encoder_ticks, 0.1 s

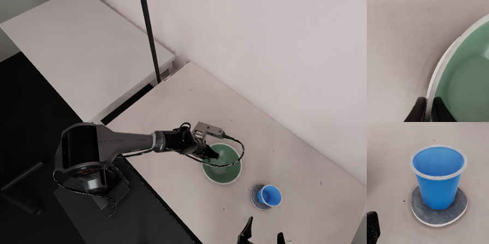R joints 17 69 -5 3 -36 -4, 271 -212 102, 88 26 -39, 29 -96 0, 93. L joints -30 101 -60 -9 30 -41, 337 87 55, 29 -24 -92, 25 -91 32, 8. Camera 142 19 751, 31 30 -90, 69 -72 0
2246,2833,1990,2084,1641,2002,93,1709,3192,1362,1949,2394,1585,8

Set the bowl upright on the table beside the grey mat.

2246,2833,1990,2084,1641,2002,94,1703,3188,1378,1947,2374,1599,0
